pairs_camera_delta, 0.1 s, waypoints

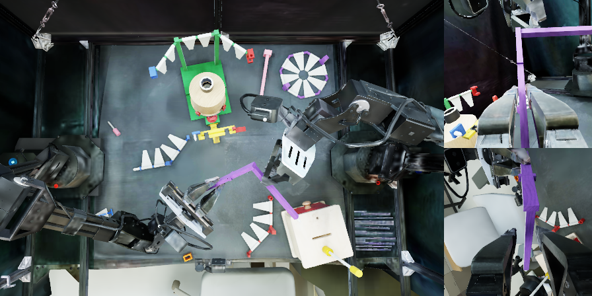R 90 57 516, -49 57 66, 37 -54 75, 22. L -8 80 585, 76 -62 -18, 64 73 21, 8. Camera 857, 2 -9 -100

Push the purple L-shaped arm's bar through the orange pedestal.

R: position x=-2 y=+4 z=+11 rotation rx=+0.0 ry=+1.3 rz=-0.7 grip=+1 | L: position x=-1 y=-1 z=+0 rotation rx=-0.4 ry=-0.2 rz=-0.2 grip=-8
